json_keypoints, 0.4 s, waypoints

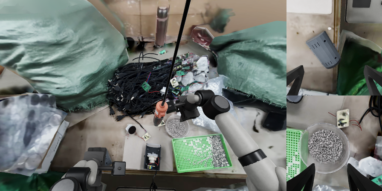R 540 -144 121, -15 22 -96, 96 24 -10, 47. L 309 184 153, 1 1 -100, -100 -2 -1, 89. Camera 296 8 788, 46 3 -89, 3 -100 -2
{"right": {"points": [558.7, -170.0, 236.9, 508.0, -152.1, 124.5, 572.6, -135.9, 117.9]}, "left": {"points": [308.4, 183.3, 273.0, 254.7, 183.5, 152.7, 363.6, 185.3, 153.4]}}

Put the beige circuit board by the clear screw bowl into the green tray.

{"right": {"points": [567.0, -88.4, 167.8, 515.9, -68.1, 55.9, 581.5, -53.0, 49.2]}}
